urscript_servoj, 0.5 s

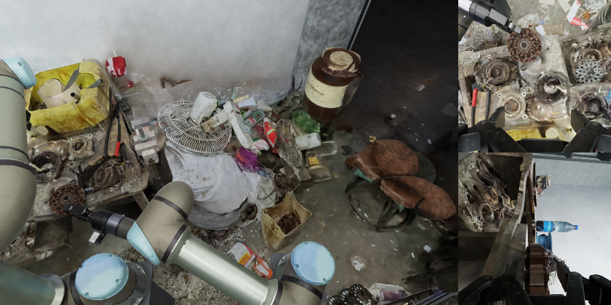R joints 148 -11 75 -247 -79 89, 283 533 2, 34 94 4, -4 -3 100, 54. L joints 113 -87 91 -99 -92 18, 440 608 301, 8 1 -100, -11 99 0, 87. Camera -161 -45 1002, 56 -3 -83, -6 -100 0
servoj([2.5912, -0.1970, 1.3158, -4.3059, -1.3765, 1.5597]) # right
rq_move(97) # right
servoj([1.9767, -1.5209, 1.5873, -1.7242, -1.6054, 0.3113]) # left
rq_move(2) # left

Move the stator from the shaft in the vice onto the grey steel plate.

servoj([2.5786, -0.2303, 1.4389, -4.3931, -1.3637, 1.5603]) # right
rq_move(0) # left
